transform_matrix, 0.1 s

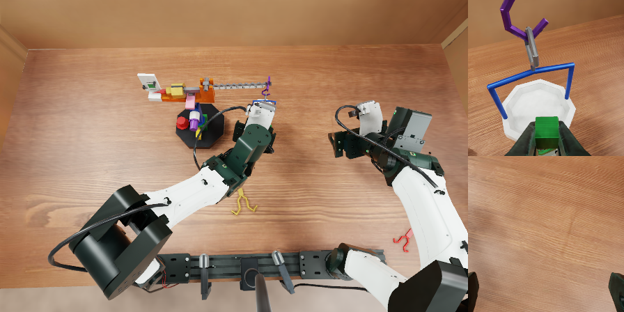R 342 -287 139, 64 16 -75, 24 -97 0, 92. L 381 -53 158, 85 -35 -39, -38 -93 0, 15. Camera 61 25 785, 32 0 -95, -2 -100 -1
right matrix: 0.729 0.237 0.643 0.342 0.175 -0.971 0.160 -0.287 0.662 -0.004 -0.749 0.139; gripper: 0.092
left matrix: 0.362 -0.377 0.853 0.381 -0.148 -0.926 -0.346 -0.053 0.920 -0.001 -0.391 0.158; gripper: 0.015

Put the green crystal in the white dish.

right matrix: 0.729 0.238 0.642 0.342 0.175 -0.971 0.161 -0.287 0.662 -0.005 -0.750 0.139; gripper: 0.093
left matrix: 0.357 -0.389 0.849 0.392 -0.152 -0.921 -0.358 -0.055 0.922 -0.001 -0.388 0.157; gripper: 0.000
